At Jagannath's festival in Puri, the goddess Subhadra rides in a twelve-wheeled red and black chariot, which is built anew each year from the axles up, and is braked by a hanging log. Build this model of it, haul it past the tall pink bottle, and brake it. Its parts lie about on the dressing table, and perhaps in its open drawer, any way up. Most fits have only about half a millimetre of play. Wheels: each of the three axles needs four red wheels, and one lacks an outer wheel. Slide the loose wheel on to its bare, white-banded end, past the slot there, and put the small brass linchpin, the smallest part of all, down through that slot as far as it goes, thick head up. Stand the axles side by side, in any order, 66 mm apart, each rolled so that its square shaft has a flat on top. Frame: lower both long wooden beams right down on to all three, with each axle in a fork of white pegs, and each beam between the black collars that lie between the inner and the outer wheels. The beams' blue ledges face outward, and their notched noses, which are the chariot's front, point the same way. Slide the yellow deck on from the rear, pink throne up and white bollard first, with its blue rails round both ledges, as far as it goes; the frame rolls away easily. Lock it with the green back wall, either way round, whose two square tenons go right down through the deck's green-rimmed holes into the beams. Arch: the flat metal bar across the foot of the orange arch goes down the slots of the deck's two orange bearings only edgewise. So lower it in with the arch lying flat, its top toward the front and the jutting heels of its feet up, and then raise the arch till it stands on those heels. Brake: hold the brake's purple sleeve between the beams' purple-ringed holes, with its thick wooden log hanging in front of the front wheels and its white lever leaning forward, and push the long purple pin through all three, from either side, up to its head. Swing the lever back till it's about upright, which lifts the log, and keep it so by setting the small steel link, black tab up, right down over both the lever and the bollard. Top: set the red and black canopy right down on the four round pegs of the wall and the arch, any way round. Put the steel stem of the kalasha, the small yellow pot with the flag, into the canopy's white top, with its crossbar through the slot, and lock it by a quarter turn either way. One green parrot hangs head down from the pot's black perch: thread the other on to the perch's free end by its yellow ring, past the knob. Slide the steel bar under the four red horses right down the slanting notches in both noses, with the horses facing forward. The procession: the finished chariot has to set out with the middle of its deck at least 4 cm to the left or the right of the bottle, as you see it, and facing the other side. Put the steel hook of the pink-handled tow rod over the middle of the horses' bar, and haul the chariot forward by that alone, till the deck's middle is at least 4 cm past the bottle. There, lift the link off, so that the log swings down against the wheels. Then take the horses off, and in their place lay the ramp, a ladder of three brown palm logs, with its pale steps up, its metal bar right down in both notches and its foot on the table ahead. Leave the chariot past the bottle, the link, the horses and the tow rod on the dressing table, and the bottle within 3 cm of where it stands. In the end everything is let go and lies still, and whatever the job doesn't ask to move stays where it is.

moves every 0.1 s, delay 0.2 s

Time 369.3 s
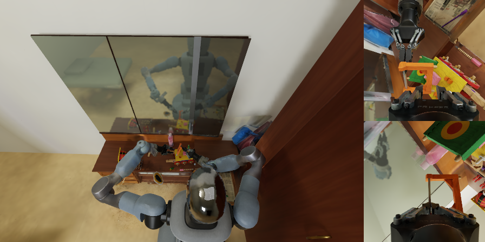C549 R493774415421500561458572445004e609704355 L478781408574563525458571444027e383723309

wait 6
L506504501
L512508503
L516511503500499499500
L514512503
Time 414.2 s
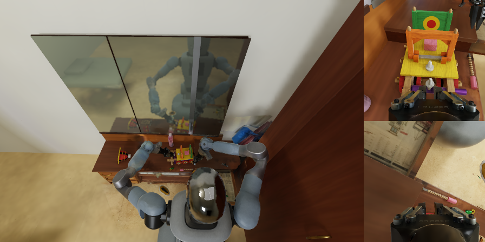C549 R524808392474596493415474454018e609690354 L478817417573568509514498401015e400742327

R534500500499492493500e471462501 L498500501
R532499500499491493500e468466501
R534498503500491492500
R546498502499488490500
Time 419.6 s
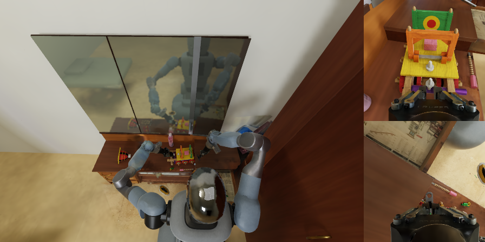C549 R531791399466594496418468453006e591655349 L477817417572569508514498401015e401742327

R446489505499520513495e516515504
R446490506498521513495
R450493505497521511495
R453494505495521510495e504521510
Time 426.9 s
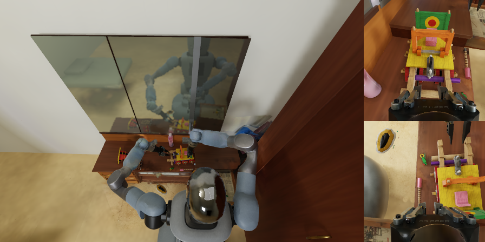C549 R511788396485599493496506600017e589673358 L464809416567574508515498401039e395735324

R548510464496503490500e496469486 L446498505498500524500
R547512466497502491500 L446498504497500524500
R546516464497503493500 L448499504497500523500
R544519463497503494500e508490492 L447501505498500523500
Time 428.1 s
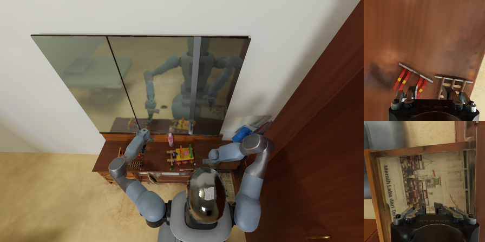C549 R564811357511598482511517598017e597660350 L399813420473596496513500401050e399718338

R517514485e487498505 L454513501498500519500
R516511488 L462512499498499515500
R510507492500501499500 L471509499498499512500
R506505493e489498503 L477507499498499510500
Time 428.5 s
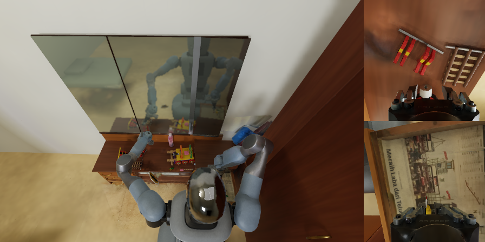C549 R574818349512597479513519597017e597662351 L380817421447584494513501401050e405720344

R503502497e485495503 L484505498499500506500e508499507
R502500500 L488503498499500504500e505497505
L491498500500500503500
L496499501
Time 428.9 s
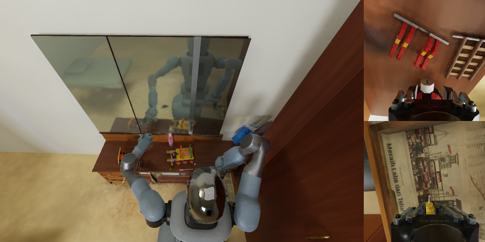C549 R576820347512597478514520597017e595662352 L373820420438578492514500401050e409722347

L498499500
L498499499
L498500500
L498500500
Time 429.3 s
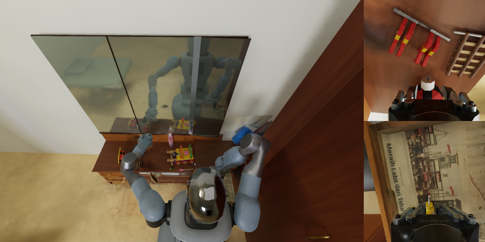C549 R576820347512597479514520597017e594661352 L372820421437577492514500401050e410722347

L498500500
hold
hold
hold
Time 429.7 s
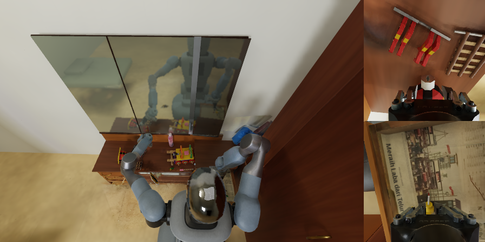C549 R576820347512597479514519597017e594662352 L371820421437577492514501401050e410722347

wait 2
R501510497 L493508500
R501520495499500499500 L487516500499500500500
R502524492 L484520497
R503523495 L485519497
R502515497 L490512497
R501508498 L495507497
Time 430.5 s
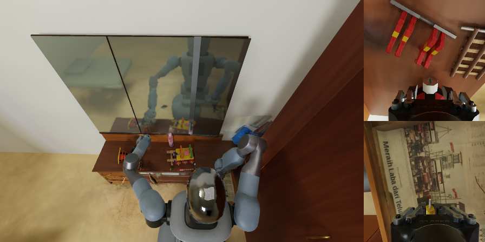C549 R577827346513597478514520597017e593667355 L366825421436577492513500401050e412725348

R500503501500500500482 L500503499500500500460
R500501500500500500482 L501502499500500500460
R500500500500500500490 L501501500500500500461
L501501500500500499469
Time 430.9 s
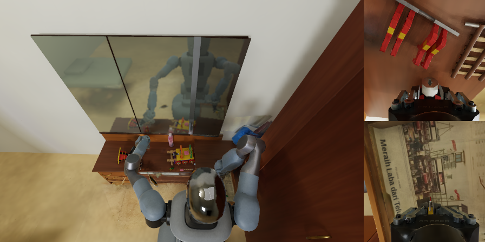C549 R577830345513597478514520597007e593670356 L364828420436577491513500401036e413727348

L501501500500500499469
L501501500500500500469
R500489500 L503487498
R500478500 L505473495
R501472501 L505463497
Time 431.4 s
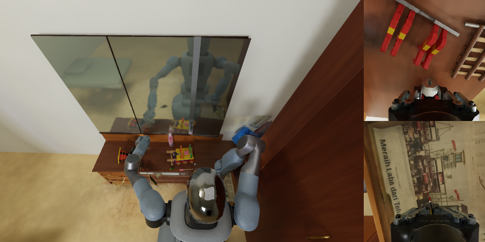C549 R577829345513597478514520597003e593669356 L364827420436577491514500401032e412726348

R501472500 L506463499
R501483500 L505478500
R501494500 L502491502
R501499498
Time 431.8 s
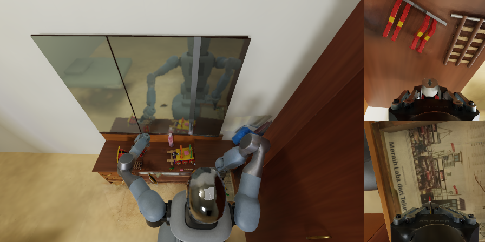C549 R577820345513597478514520597003e594661352 L366816418436577491514500401032e406719345

R501499499
R501500500 L499498500
L499498500
hold
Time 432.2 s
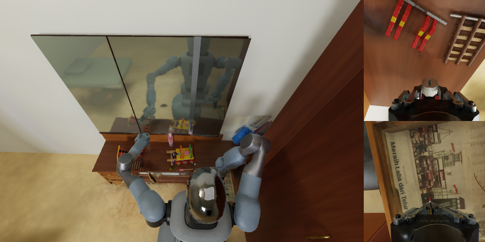C549 R577819345513597478514520597004e594660351 L367815418436577491513500401032e404718344

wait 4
R491485516500499505497 L515485500501500489490
R482470533499499509497 L531470501502500479490
R479462548501499511497 L537458507504500475490
R478462548502498511497 L541459507504501475490
R479462546502498511497 L540461505504500475490
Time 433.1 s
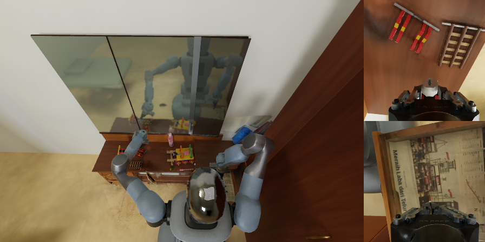C549 R573811351505597475511524596004e596655348 L374807418452587492514498401032e399713340

R478462546501498511497e515494488 L538462505504499475490e488480487
R479462546501499511497e516499491 L537468505505498475490e489483487
R477462546502499511497 L533473504506498477490
R477462546502498511497 L531482503506496477490
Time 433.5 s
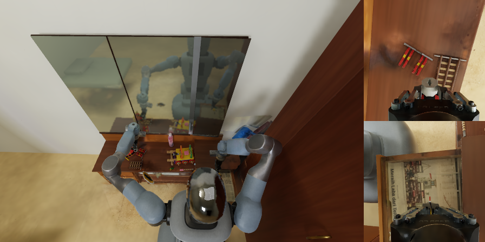C549 R564796368491596475505526597004e599651343 L390793419487599496514498401032e393706333

R477462546502498512497 L532486504507495477490
R478462546502499514497e513512502 L529495502508494477490
R478463545502499515497e515517504 L527501500508493478490
R477463546503499516497 L526508499508491479490e486507474
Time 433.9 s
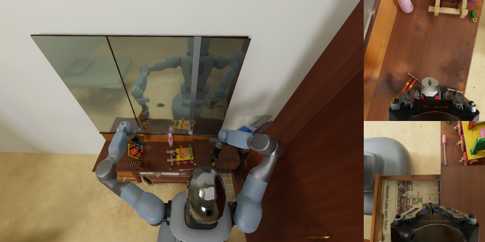C549 R555781385476594475498525597004e602651342 L404785421520598507521503402032e388705326

R476463545504499517497 L527510499508491479490e487508473
R477464545505499520497 L523516496508491480490
R477465544505499522497 L523520497509490480490
R479468542506500524497e516535509 L523523496508489480490
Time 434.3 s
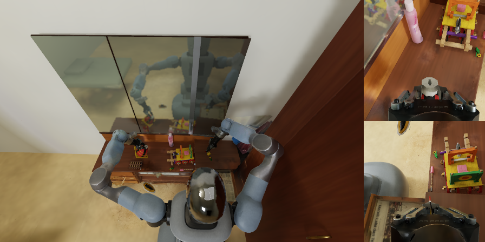C549 R545766401454586477490521597004e607659344 L414788422547585524535507407032e383709315

R480470539507501525497e517538508 L523524496508489480490
R484477530506501521497 L522524496508489481490
R487482523505500516497 L521524495508489481490
R490486517504500512497 L518521495506491484490
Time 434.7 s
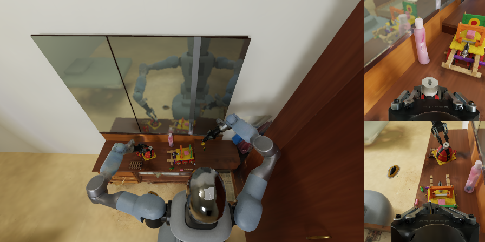C549 R536754416429568483485509598004e612671348 L423795422563564544552507415032e380713306

R493490514503500509497 L514519495504493487490
R494492509502500506497 L512512498504495490490
R496495506501500504497 L509510499503496493490
R496497502 L504507500502497495490
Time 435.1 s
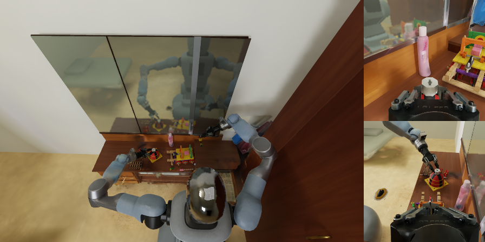C549 R533749423419556486484502599004e612678350 L430802421569545557563503422032e380717304

R497499501 L502504501501497497490
R497498500
R498498500
R498499499
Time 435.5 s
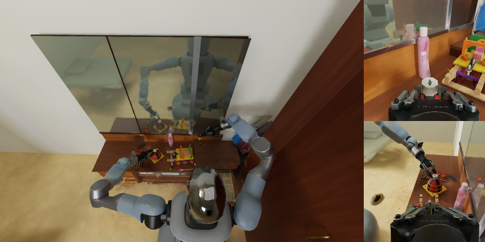C549 R532748424417555486484501599004e612679351 L432804421569540561566501425032e381720304

R498499500
R498499500
hold
hold
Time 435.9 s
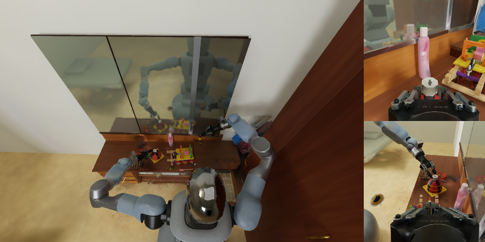C549 R532748424417554486484501599004e612679351 L432804421569540561566501425032e381720304

hold
L500509500500501499490
L500519500499501498490
L498520499
L497514499
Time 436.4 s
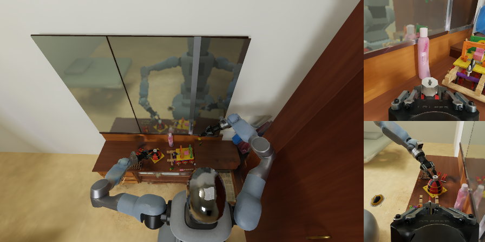C549 R532748424417554486484501599004e612679351 L433806422570538561566500425032e381721304

L497506500500499500519
L500503500500500500519
L500502499500500500517
L499503499500500500506
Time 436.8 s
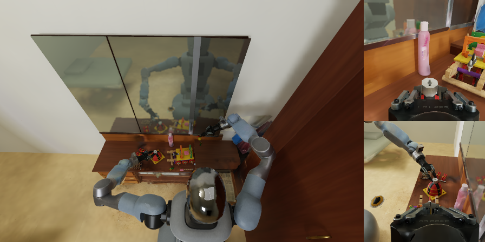C549 R532748424417554486484501599004e612679351 L432810422570538561566499425038e382723306

L499503499
L499503499
L500502499
L500502499500505510500
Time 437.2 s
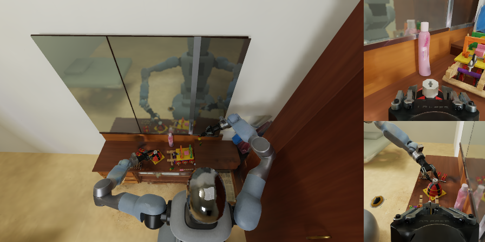C549 R532748424417554486484501599004e612679351 L432810422570538561566500425050e382723306

L500502499501509519500
L501492503503511520500
L504493502503511520500
L503495502503511520500
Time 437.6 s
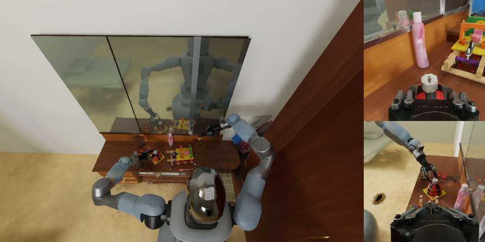C549 R532748424417554486484501599004e612679351 L431812421567550555558511419050e382721307

L504494501503511520500
L504495501502511520500
L505494501502511520500e500498502
L505494501503512521500e501500503
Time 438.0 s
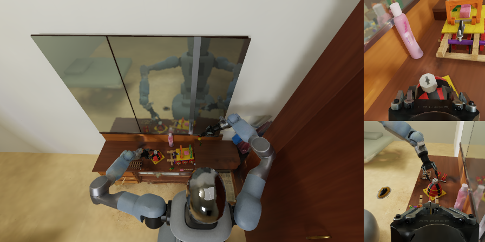C549 R532748424417554486484501599004e612679351 L431812421556569546539528412050e381716307

L507494502503512520500
L507495501502512520500
L506495501502512520500
L506496500502512520500
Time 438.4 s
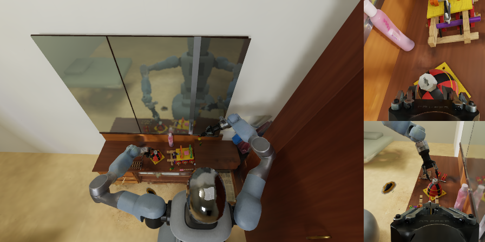C549 R532748424417554486484501599004e612679351 L430812421539583540513538408050e382715309

L506496500502511520500
L506496500503512520500
L507497500502512520500
L506498499502512520500
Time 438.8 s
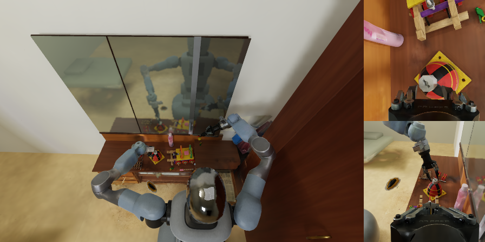C549 R532748424417554486484501599004e612679351 L430811421518591537487540409050e383714314

L507497500502512520500e508505515
L504498499502511521500e509506515
L507498499502511520500
L506499497501512520500
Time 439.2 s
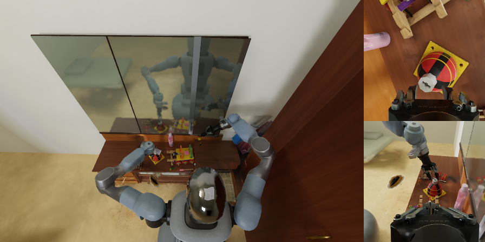C549 R532748424417554486484501599004e612679351 L430810421495592539461534414050e386715320

L505498499501512520500
L504499499501512521500
L504499499502512521500
L504499499501510517500
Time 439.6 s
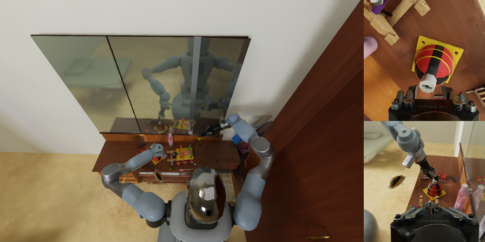C549 R532748424417554486484501599004e612679351 L430809421473586543439519423050e391716328

L504500498500507513500
L502499500501505509500
L502500499501505507500
L500499499500503505500
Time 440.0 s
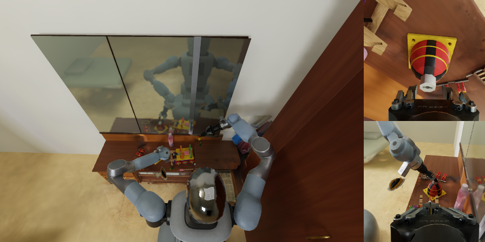C549 R532748424417554486484501599004e612679351 L431809421460578548428505431050e395716334

L502500500500502503500
L502499501
hold
hold
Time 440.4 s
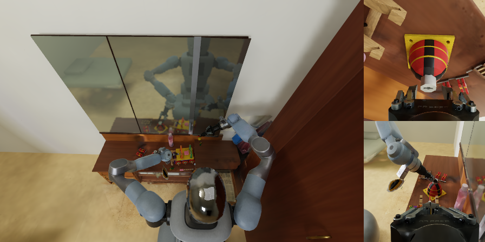C549 R532748424417554486484501599004e612679351 L431809421457575550425501434050e397716336

hold
L501502501
L502504502501501501500
L501505503
L498506501
L497503501500500500460
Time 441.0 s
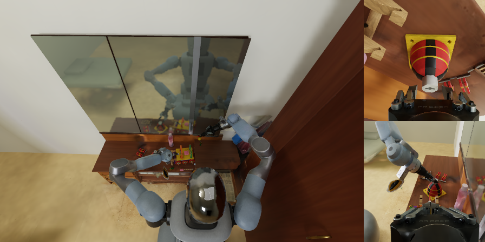C549 R532748424417554486484501599004e612679351 L432809422457574551424501435050e397716337

L498502500500500500460
L499501500500500500461e501497502
L499501500500500500469e501497503
L499502500500500500469
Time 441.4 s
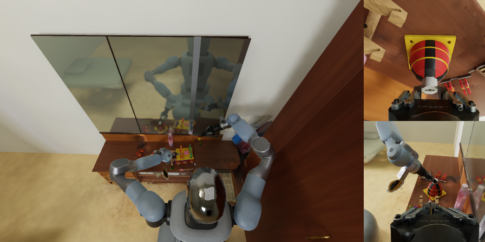C549 R532748424417554486484501599004e612679351 L432810422457574551424501435032e397716337

L499502499500500500469
L499486500
L500471500
L501474502
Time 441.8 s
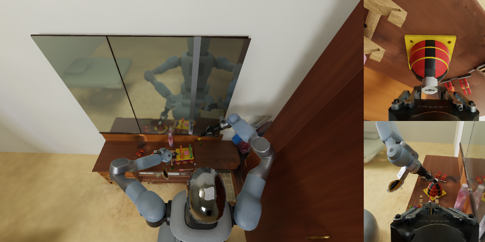C549 R532748424417554486484501599004e612679351 L431810422457574551424500435032e397715337

L503488504
hold
hold
hold
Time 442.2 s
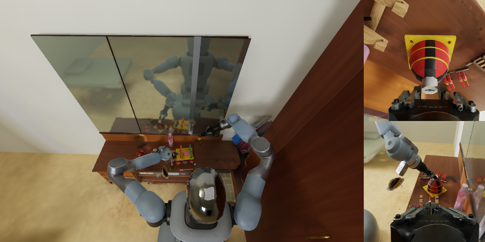C549 R532748424417554486484501599004e612679351 L431803422457574551424501435032e395712335

L507483499501510502490
L514467499503520503490
L518458499504524502490
L519458498504524502490
L519459498504524502490
L520460498504524502490
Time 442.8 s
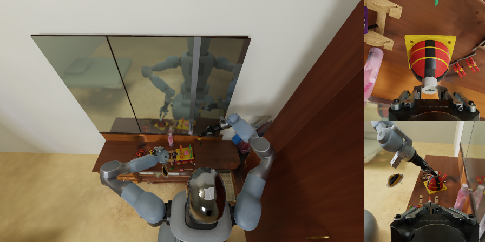C549 R532748424417554486484501599004e612679351 L436791422469571563409499458032e389707327

L521463498504523502490
L523467499503523502490
L525472499502524502490
L525474500502524501490
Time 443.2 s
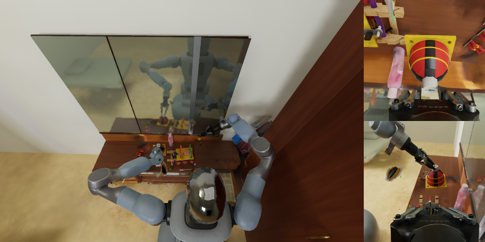C549 R532748424417554486484501599004e612679351 L444777421491568573400497491032e382702314

L527477501501523501490
L528479502501523501490
L529481503500523501490e499502498
L527484504500522501490e501502504
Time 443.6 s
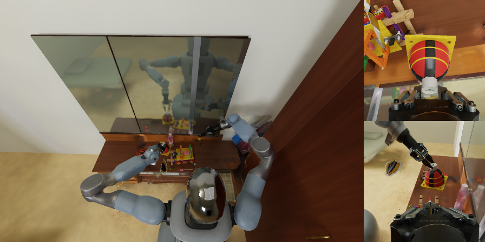C549 R532748424417554486484501599004e612679351 L457769420517567572404495528032e379700306

L524489504500518501490
L518494503499513501490
L516493504500511500490
L516493504500511500490
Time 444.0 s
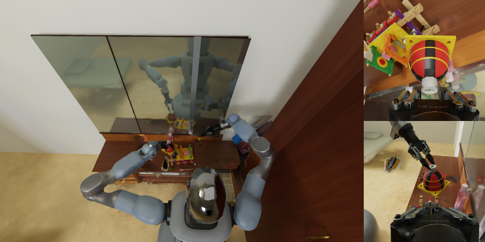C549 R532748424417554486484501599004e612679351 L468765420536569563417494555032e380700307

L516495504499511501490
L517495504499511501490
L516495504500512500490
L516496503499512500490
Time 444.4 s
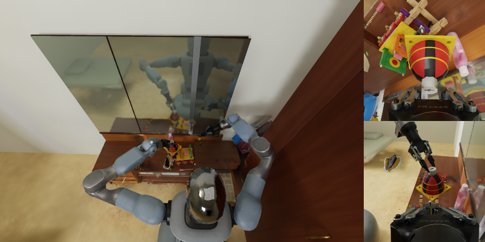C549 R532748424417554486484501599004e612679351 L475763420546570555427494568032e381699312

L524496503498516501490
L533495503498521501490e518484534
L535494505498523501490e523482539
L532495506498523502490
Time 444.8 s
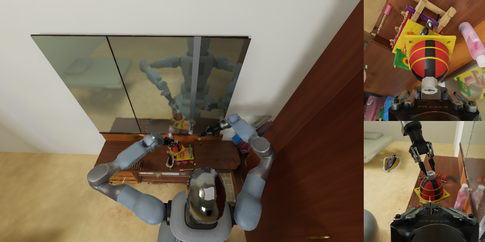C549 R532748424417554486484501599004e612679351 L485763420556572540445496583032e385697320

L526495507499518501490
L521496507499514500490
L516497505499511500490
L515498505500510501490
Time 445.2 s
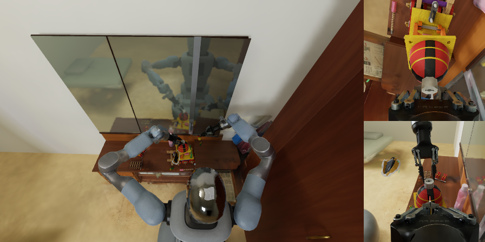C549 R532748424417554486484501599004e612679351 L499761420565574519473499596032e395691335

L510506504500508501490
L508513503500505500490
L504515502499503500490
L503511500
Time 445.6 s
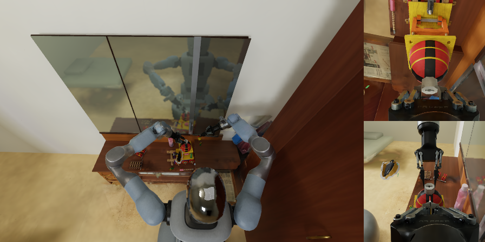C549 R532748424417554486484501599004e612679351 L504762421566574510486499599032e401690342

L501503502
hold
hold
hold
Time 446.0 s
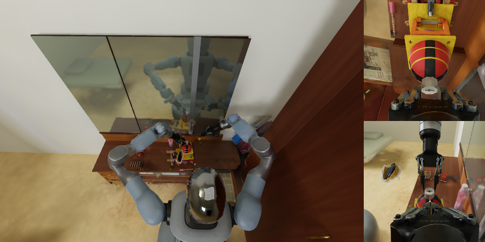C549 R532748424417554486484501599004e612679351 L505766421566575508488500599032e403692344

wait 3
L501501499
L502502498500501499490
L501504499
L500506499
L500507500
L500507500
